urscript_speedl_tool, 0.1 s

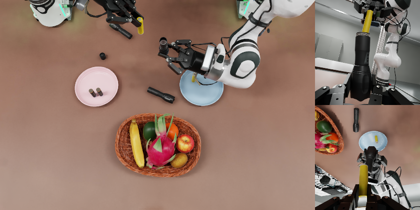R -71 612 486, 67 72 -20, 30 -2 95, 18. L 7 772 482, -93 -27 24, 30 -21 93, 38. Camera 1050, -2 94 33, 100 2 0

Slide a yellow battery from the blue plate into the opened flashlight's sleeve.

speedl(in_tool([0.019, 0.000, 0.004, 0.00, 0.00, 0.00]), a=5) # right
rq_move(255) # right
speedl(in_tool([-0.028, 0.001, 0.103, 0.00, 0.00, 0.00]), a=5) # left
rq_move(255) # left
